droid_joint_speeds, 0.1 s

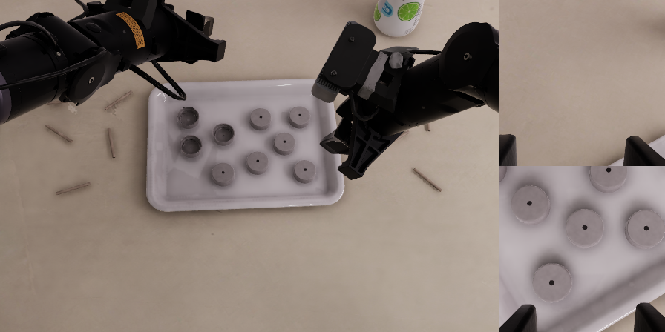R joints 19 105 -61 33 40 -71, 336 -110 109, 18 42 -89, 91 -41 -1, 43. L joints -30 103 -64 11 3 -18, 443 79 160, 70 -38 -60, -39 -91 12, 51. Camera 6 -1 696, 42 -1 -91, 4 -100 3

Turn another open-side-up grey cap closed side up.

[0.24, 0.37, -0.47, -0.07, 0.01, 0.19, 0.56, 0.14, -0.26, 0.32, 0.11, -0.44, -0.19, 0.48]
